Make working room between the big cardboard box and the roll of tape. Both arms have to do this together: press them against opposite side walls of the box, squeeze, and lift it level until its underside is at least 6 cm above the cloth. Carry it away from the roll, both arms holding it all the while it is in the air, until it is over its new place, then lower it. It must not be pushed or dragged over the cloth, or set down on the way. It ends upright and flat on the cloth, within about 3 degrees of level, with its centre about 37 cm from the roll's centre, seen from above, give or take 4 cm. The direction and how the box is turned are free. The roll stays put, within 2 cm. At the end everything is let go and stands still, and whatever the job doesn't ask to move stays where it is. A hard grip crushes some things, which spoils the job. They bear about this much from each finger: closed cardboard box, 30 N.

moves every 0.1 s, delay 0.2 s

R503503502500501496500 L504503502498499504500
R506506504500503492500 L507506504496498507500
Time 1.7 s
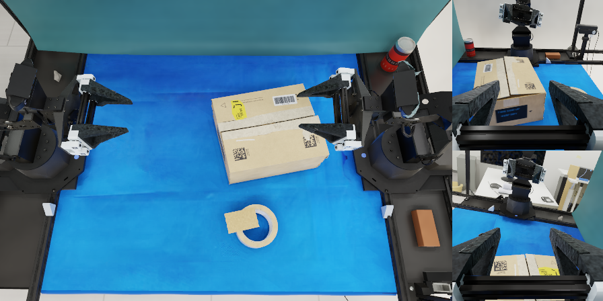C570 R535626315400492498500482598056 L454628314600499499499498400055

R510508506500503488500 L513508506493496511500
R513508506499503485500 L517509508492495514500
R515506507499502483500 L519510509490495516500
R517507510499502481500 L519511510489495517500
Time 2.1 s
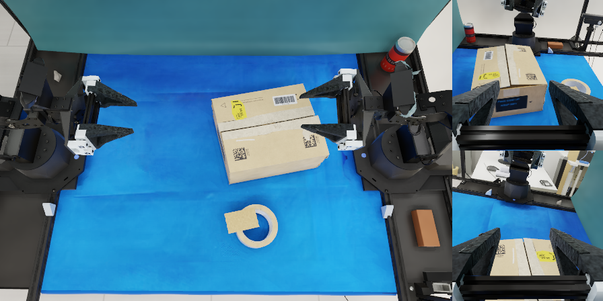C570 R538631317400505501500482598056 L456632315599510501502494400055

R519508512499501481500 L520512511488495517500
R521509512498500481500 L519513511488495517500
R523512512495499482500 L519515512487497516500
R524512511494498482500 L519516514486498516500
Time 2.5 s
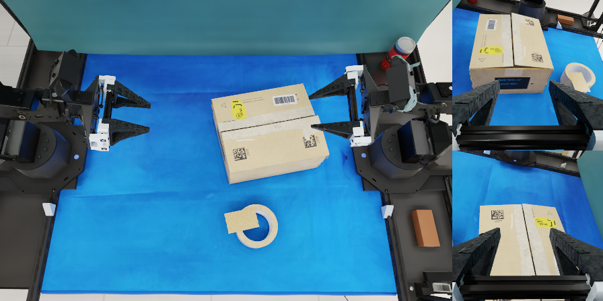C570 R545638321406534503496480598056 L463640319594535504512481402055

R525515511493497483500 L520517515484499514500
R526517512494496484500 L520519515481499513500
R517510509495497490500 L515510510485498507500
R517511508495496491500 L515510508487499505500
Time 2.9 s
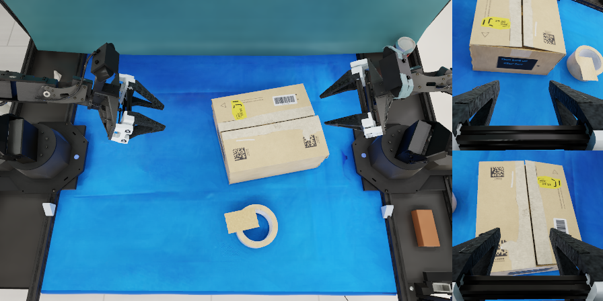C570 R555646326416555498490487599056 L468649324584555499518470406055

R519516507495493490500 L517513508488501505500
R523519512495496490500 L517517511488501506500
R520520510495496492500 L519516511489501504500
R515520504495495493500 L521514507491501502500
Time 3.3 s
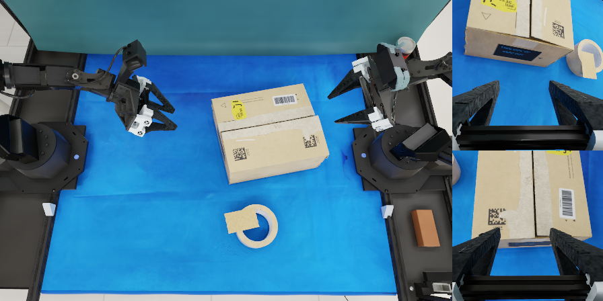C570 R561652329423564492484493598056 L472656326578561491521460411055

R512521502495495494500 L520512505493501501500
R510519500496495495500 L518508504494501500500
R508515500496497496500 L514504504496500499500
R504512499497498497500 L513500503497500498500
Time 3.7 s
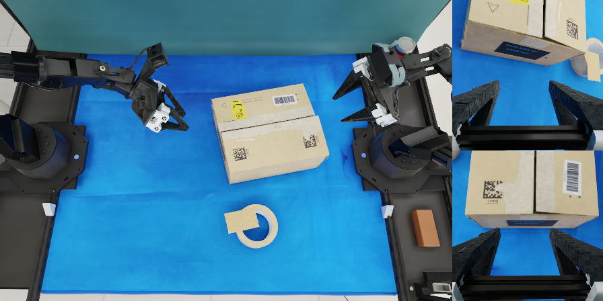C570 R567659332430570486478498598056 L478665329574565483523451416055

R501510497498497497500 L512498502
R499509497499497498500 L512497502499500498500
R499509496500497498500 L511496502
R499509496500497498500 L511496501
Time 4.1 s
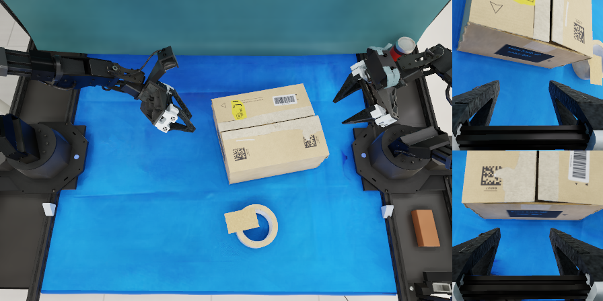C570 R568663332433572484477501597056 L480668329573565481524449417055

R499508495499497498500 L511496500499500498500
R498507495 L509495500
R499504496 L507492499
R499501497 L506491498501501497500
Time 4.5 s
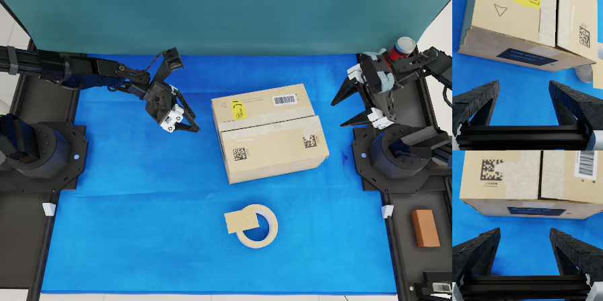C570 R568666332435574483475501597056 L482670330573566481525448418055

R499501497 L505490498501501497500
R499500497 L505490499501501497500
R499500497 L505490499500501497500
R499500497 L504491499
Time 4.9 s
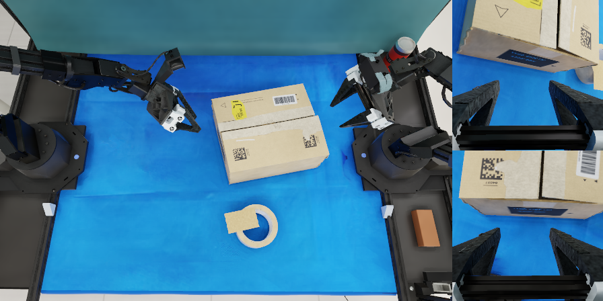C570 R568666332435574482475501597056 L483670330573566481525448418055

L502493499
L501495499
L501497499
hold
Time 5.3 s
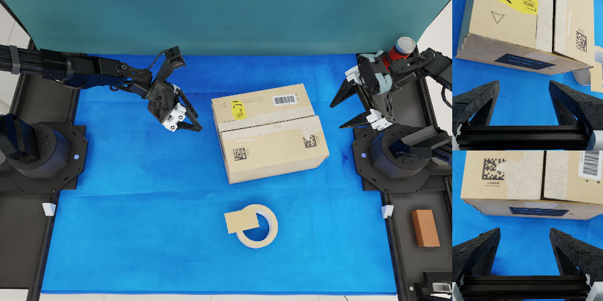C570 R568666331435574482474502597056 L484669330574564481524448418055

hold
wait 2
R498509497 L504513498
R495519494 L508526496500500502500
R491526492 L512535495499500503500
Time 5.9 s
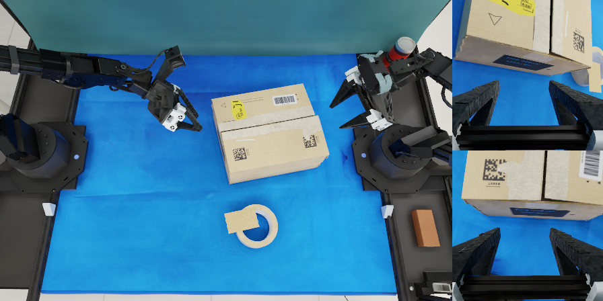C570 R568667331435574481474502597056 L485668330575563480522448418055

R488529492501500500500 L514536496
R486523494 L515528499
R486517496 L515520502
R486507499501501501500 L513513502
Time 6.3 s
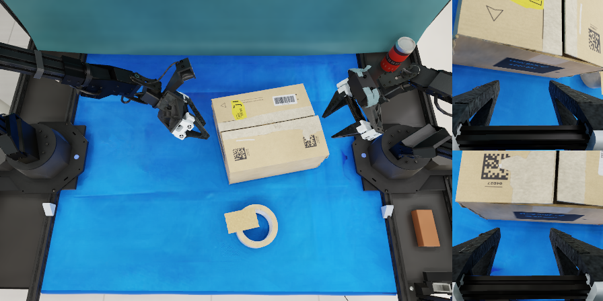C570 R565675328436574481474502597056 L489678328574565480522449417055

R486501502 L511508502
R489496503501501502500 L510502503500499500500
R490492504502501502500 L509498503
R491489504502501503500 L507495504500499499500
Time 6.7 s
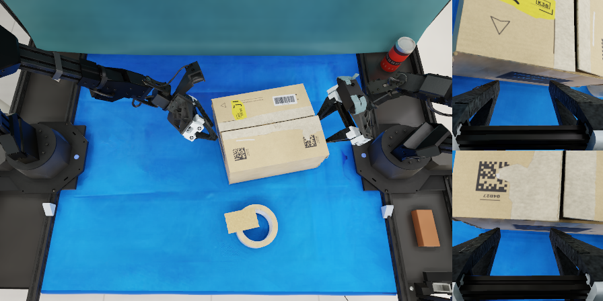C570 R560679327435574481474502597056 L493681329574564480523448418055

R491488504503500503500 L508491504500499497500
R492485504503499504500 L508485504500498496500
R492482504503499504500 L509480504500498496500
R492473504503499504500 L507473505500497497500
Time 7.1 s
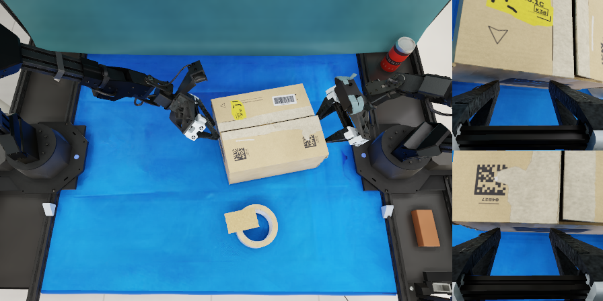C570 R560679327436574482476503597056 L494680329574565480522449417055

R492466504503499504500 L507466507500497497500
R493458503503499504500 L506458508500497497500
R494452503503499504500 L506453508500497497500
R494450502503498504500 L505452508501497496500
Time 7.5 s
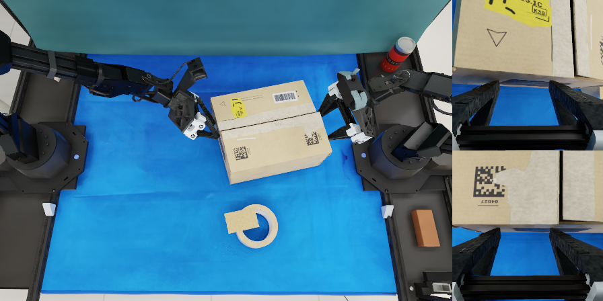C570 R560672327436575482476503597056 L495674328574565480522449417055

R494451503504499504500 L505454509501497496500
R494459503503499504500 L505462509501497497500
R494467502503499504500 L505470508501498498500
R494477502502499504500 L505479508501498498500
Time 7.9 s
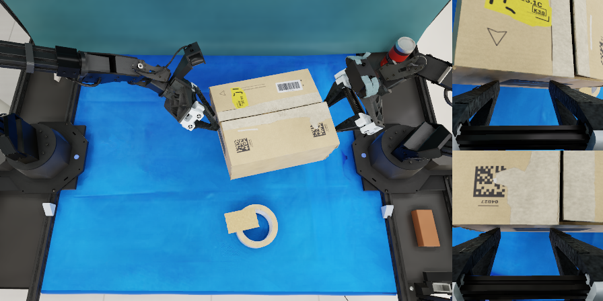C570 R560661327436575482476503597056 L495663328574564480522448417055

R494483502502499504500 L505485508501497497500
R494486503502500504500 L505488509500497497500
R494487503502500504500 L505490508500497497500
R494487504503500504500 L505490509500497497500
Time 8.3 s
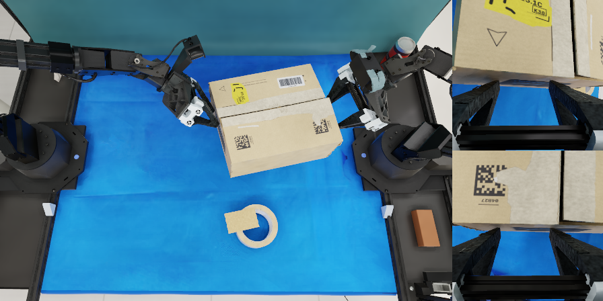C570 R560657327436575481474503597056 L495659328574564480522449417055

R494487504503500504500 L506490508500497497500
R494487503502500504500 L506490508500497497500
R494488503502500504500 L506490509500496497500
R494488504502501504500 L505490508500496497500
R493488504503501504500 L505490508500497497500
R493488504503501504500 L506491508500497497500
R494488503503500504500 L505490508500497497500
R494488502502499504500 L505491507500497497500
R494488502502499505500 L505491507500497497500
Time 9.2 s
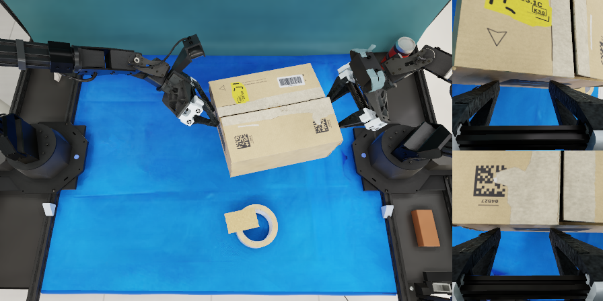C570 R560657327436575482475502597056 L495658328574564480522449417055

R494488502502499504500 L505490508500497497500
R493488503502500504500 L505490508500497497500
R493488503502500504500 L505491507500497497500
R493488503502500504500 L505491507500497497500
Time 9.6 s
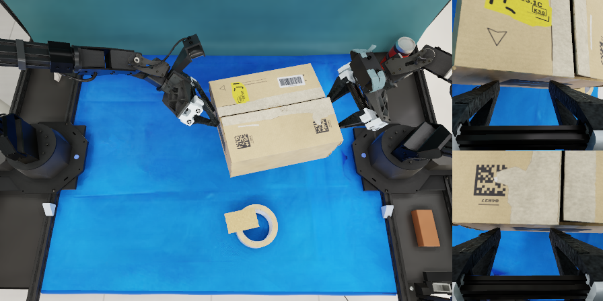C570 R560657327436575481474502597056 L495658328574564480522448417055

R483486508502500505500 L495493514500496498500
R472485513502500506500 L485495521500496498500
R462484517502500506500 L474496526500496498500
R456483519502499506500 L469498526499497499500
R458483517502498506500 L472498522498496499500
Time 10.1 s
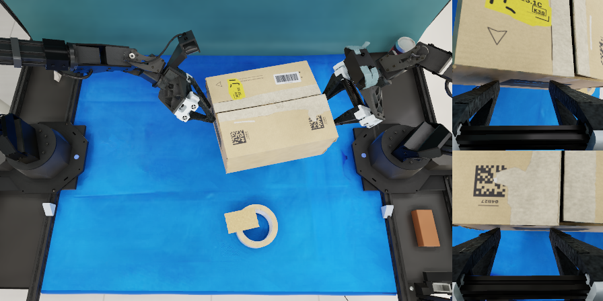C570 R556657330437575482475502597056 L491658331574564480522449417055

R457483517502499507500 L471499522498497499500
R455481517502498507500 L469499523498497499500
R458481516503498507500 L472499521498497500500
R457481516503498507500 L471500520498497500500
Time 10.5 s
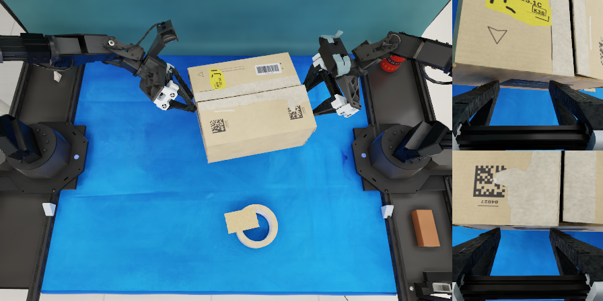C570 R545658336437575482476503597056 L480658338574564480522449417055

R455480515503497507500 L469502520
R457480513503497507500 L471502518
R457480513503497507500 L471501519
R454479513503497507500 L469502520497498500500
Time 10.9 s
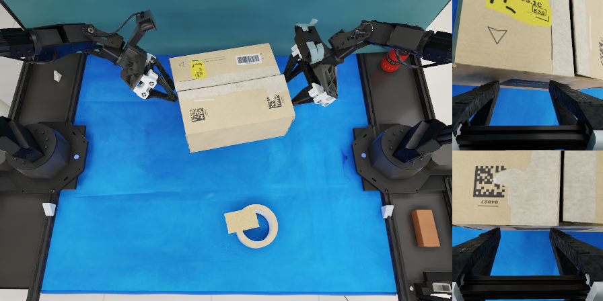C570 R533658344436575482476503597056 L468658346574564481522449417055

R457479511503497506500 L472501517497498500500
R460480508503498506500 L475504515497498500500
R462482506503497506500 L478506513497499500500
R469495502503497506500 L484517510496498500500
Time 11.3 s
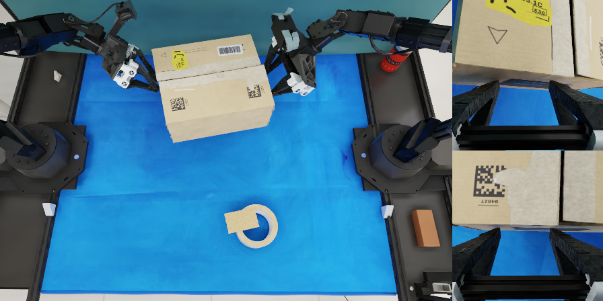C570 R523658350436575482476503597056 L458658351574564480522449417055

R477506498502497505500 L490526507496497500500
R484516494502497505500 L496536502496497500500
R488523492502497504500 L500541500495497499500
R490515491502498504500 L502532500495497499500
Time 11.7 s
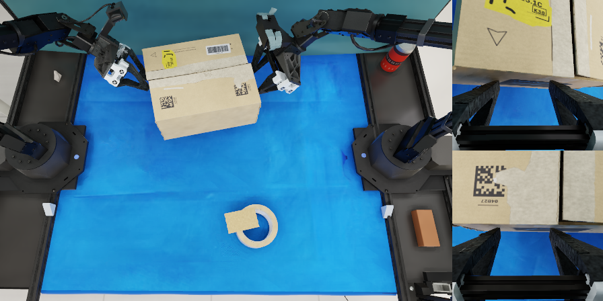C570 R517664353436574482475502597056 L452665355573565480521450416055

R490509491502498504500 L503526498495496499500
R490509491502497504500 L502524498496496500500
R490506491502497504500 L502522498496497500500
R490502491502497504500 L502519497496497500500
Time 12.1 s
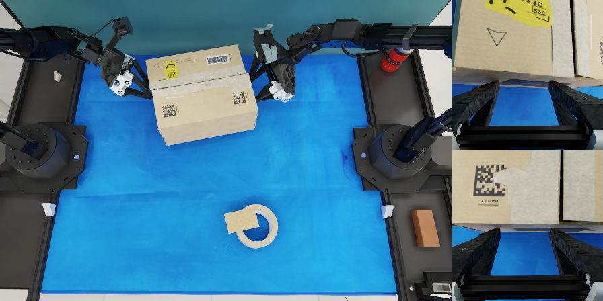C570 R517673353436574482476502597056 L452674355574564479521449417055

R491499491502497504500 L502514497496497499500
R491497491502497504500 L502512497496497500500
R493496492502498503500 L500510497496497500500
R495495494502498503500 L499509496496497501500
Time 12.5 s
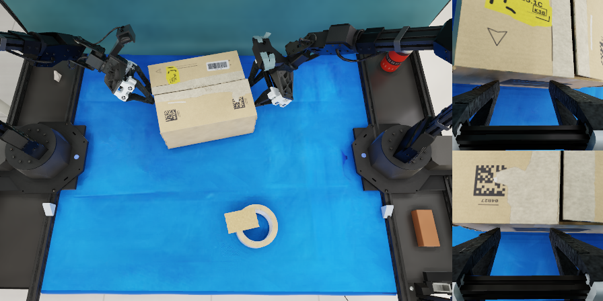C570 R517678353436574482476502597056 L451680355574564480522449417055

R500495497502498502500 L496508495496498501500
R504496501501499501500 L492509494496498502500
R510492503 L487507493496498502500
R515488505502500501500 L482503493497499502500
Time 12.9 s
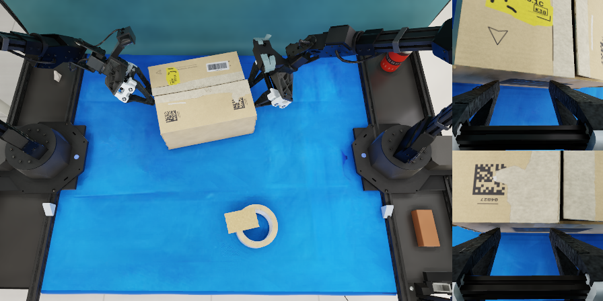C570 R517679353435574483476501597056 L451681355574564480522448417055

R519479508503501502500 L479493493
R521471509504501502500 L477486493497498501500
R518459509504500503500 L480476494497498501500
R514451510504500503500 L484468498
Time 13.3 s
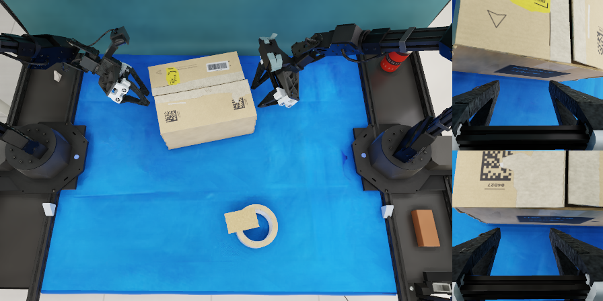C570 R522677353435574482475502597056 L446678353574564480523448418055

R508457508503500502500 L490472498499500500500
R503467506503500502500 L495479500
R501477504503500501500 L497486500
R500480504503500501500 L498489501
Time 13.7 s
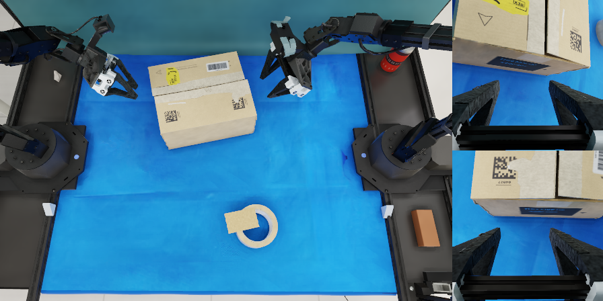C570 R526668354436574481474503597056 L443668353574564480523448418055

R500481504503500502500 L499491501
R500482504503500502500 L499493502
R499482504503501502500 L499494501499499500500
R499481504503501502500 L499493501
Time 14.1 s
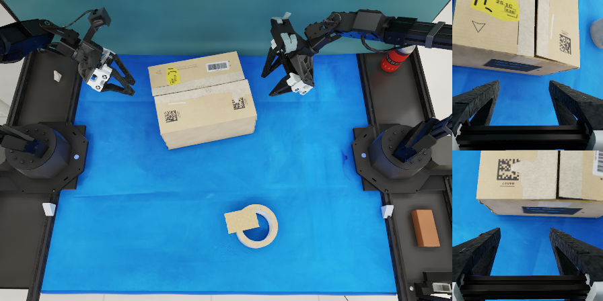C570 R526665354437575479474504596056 L442663352574564480522448417055

R499481504503500502500 L499494502
R499483504503500503500 L499497502
R499485505503500503500 L499500502
R498485505504501503500 L499501502
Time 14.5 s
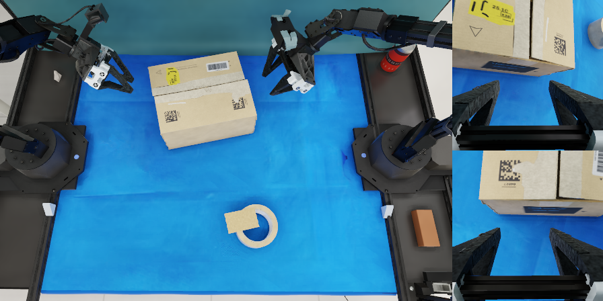C570 R527664353438576479474506596056 L442661352574564480522449417055

R498485505504501503500 L499502502
R498485506504501503500 L499502502
R499489504503500502500 L500502502
R499494503 L500502501
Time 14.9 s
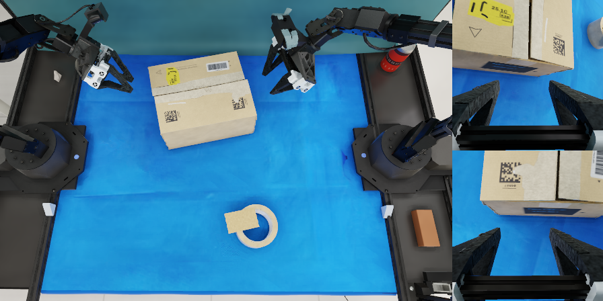C570 R526663354437575480474504596056 L442661352574564480522449417055

R500497502 L500502501
hold
hold
hold
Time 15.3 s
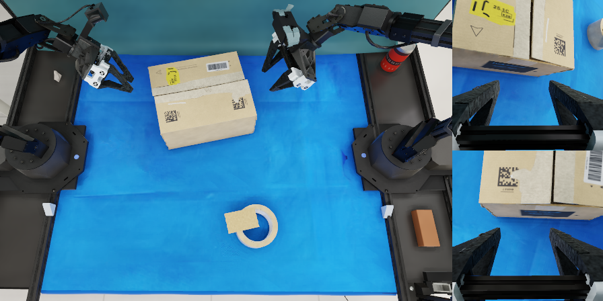C570 R526660354436575481474502596056 L442661353574564480523448418055

hold
hold
hold
hold
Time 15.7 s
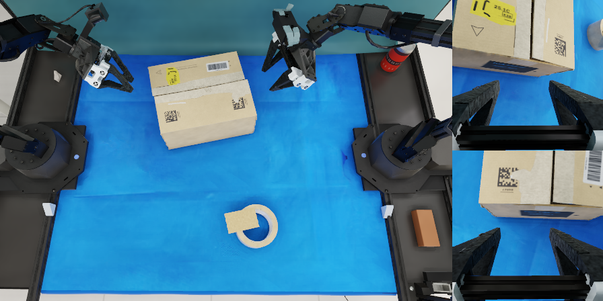C570 R526660354436575481474502596056 L442661353574564480523448418055

hold
hold
hold
hold
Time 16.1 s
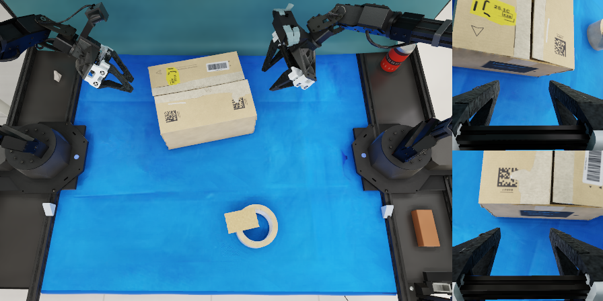C570 R526660355436575481474502596056 L442661353574564480523448418055

hold
hold
hold
hold
